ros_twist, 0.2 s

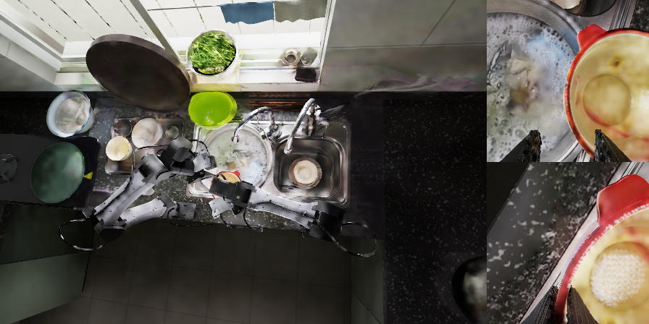R 50 10 149, -7 33 -94, 84 53 13, 8. L 152 94 195, 5 -57 -82, -94 -31 16, 36. Camera -6 -211 1155, 20 19 -96, 9 -98 -17

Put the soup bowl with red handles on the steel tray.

right_twist: {linear: {x: -0.003, y: -0.005, z: -0.005}, angular: {x: -0.02, y: 0.01, z: 0.00}}
right_gripper: {position: 0.000}
left_twist: {linear: {x: 0.007, y: -0.004, z: -0.005}, angular: {x: 0.00, y: -0.01, z: 0.02}}
left_gripper: {position: 0.037}
